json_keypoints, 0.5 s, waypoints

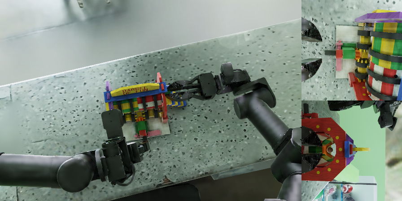R 459 -131 113, 0 100 -2, 100 0 -1, 13. L 297 3 103, 26 -25 -93, 1 -96 26, 33. Camera 148 -13 1018, 31 -5 -95, -17 -99 0
{"right": {"points": [459.1, -251.3, 115.2, 442.8, -131.3, 112.8, 475.8, -131.3, 112.6]}, "left": {"points": [265.4, 33.1, 214.9, 297.4, -22.5, 110.0, 296.8, 28.6, 96.1]}}

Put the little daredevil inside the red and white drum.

{"right": {"points": [458.5, -238.1, 114.1, 448.5, -118.2, 112.1, 468.5, -118.2, 111.9]}, "left": {"points": [265.6, 33.2, 214.9, 297.4, -22.9, 110.2, 296.9, 29.1, 96.0]}}
